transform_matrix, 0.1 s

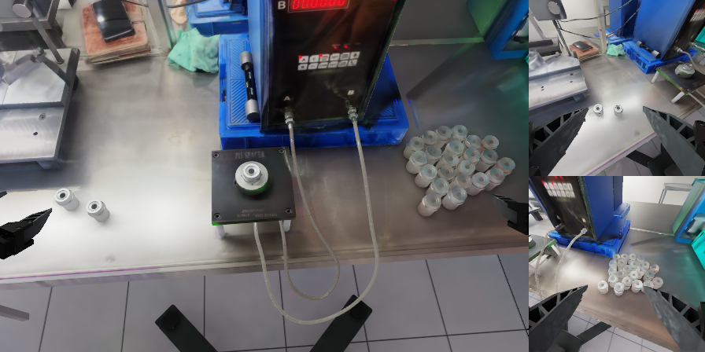R 357 -402 182, 74 25 -63, 32 -95 -1, 82. L 363 356 189, 71 -32 -63, -40 -92 1, 83. Camera 102 7 715, 49 -3 -87, -5 -100 0
right matrix: 0.595 0.317 0.739 0.357 0.192 -0.949 0.252 -0.402 0.781 -0.008 -0.625 0.182; gripper: 0.082
left matrix: 0.581 -0.401 0.708 0.363 -0.248 -0.916 -0.315 0.356 0.775 0.008 -0.632 0.189; gripper: 0.083

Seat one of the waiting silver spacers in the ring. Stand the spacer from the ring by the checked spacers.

right matrix: 0.616 0.308 0.725 0.361 0.193 -0.951 0.241 -0.395 0.764 -0.008 -0.646 0.177
left matrix: 0.590 -0.415 0.693 0.366 -0.263 -0.910 -0.321 0.340 0.764 0.007 -0.645 0.189
